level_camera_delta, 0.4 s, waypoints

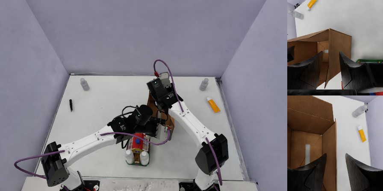R 139 746 499, 34 58 74, 91 -41 -9, 40. L 79 755 335, 82 54 18, -15 52 -84, 36. Camera 980, -1 83 56, 100 1 0

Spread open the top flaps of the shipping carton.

R503510500499499499499 L504503507501503496499
